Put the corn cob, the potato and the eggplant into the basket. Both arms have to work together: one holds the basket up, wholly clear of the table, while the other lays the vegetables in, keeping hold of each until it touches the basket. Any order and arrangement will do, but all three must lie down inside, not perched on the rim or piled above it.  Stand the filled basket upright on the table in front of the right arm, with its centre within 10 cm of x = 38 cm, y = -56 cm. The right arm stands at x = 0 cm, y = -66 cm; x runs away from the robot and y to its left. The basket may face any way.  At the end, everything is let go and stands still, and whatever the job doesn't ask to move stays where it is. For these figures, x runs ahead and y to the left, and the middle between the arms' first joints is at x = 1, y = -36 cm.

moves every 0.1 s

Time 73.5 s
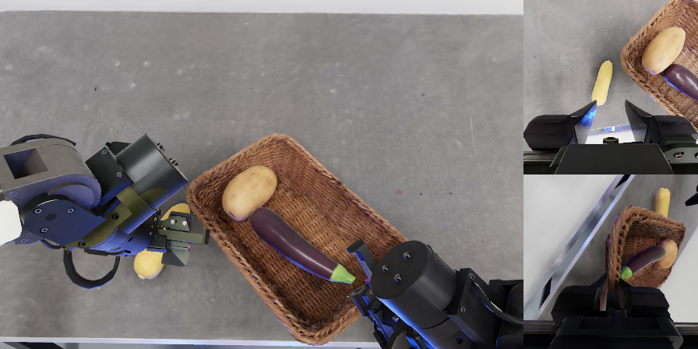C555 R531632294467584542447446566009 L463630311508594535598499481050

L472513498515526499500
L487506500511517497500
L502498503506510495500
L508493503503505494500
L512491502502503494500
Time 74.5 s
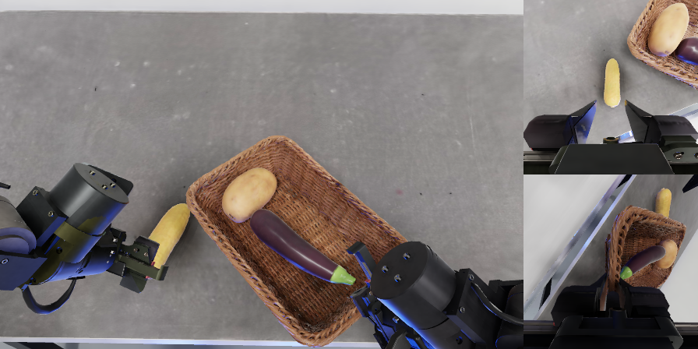C555 R531633294467585542447447566009 L457634310516589542593501462050

L503497501
hold
hold
hold
L502510505500500500521
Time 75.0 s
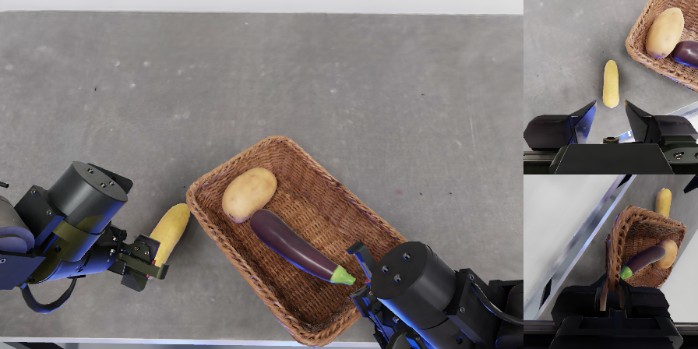C555 R531633294467585542447447566009 L457633310517589542592500462050

L504519511500500500521
L506531518500500500512
L508536522
L508532519
L508524516
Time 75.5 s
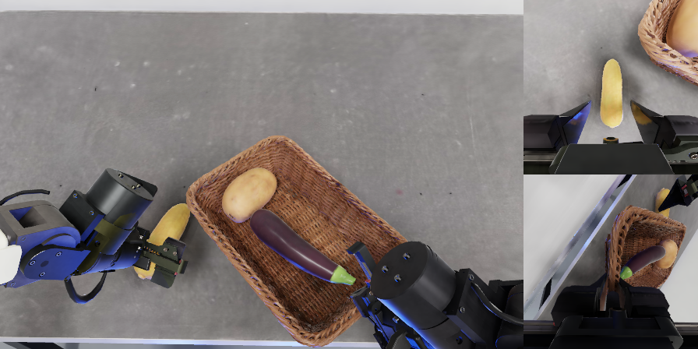C555 R531633294467585542447447566009 L460647318517589541593500463071

L506516511
L503513508
L501507504
L500504501
hold
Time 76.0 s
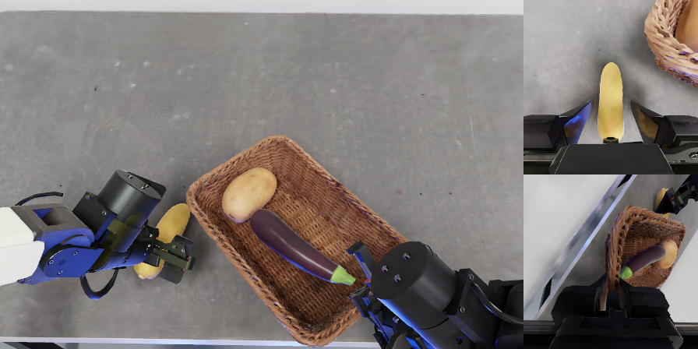C555 R531633294467585542447447566009 L461651321518589543593500462071

L499502499
L499502499
L499502499
L499502499
hold
hold
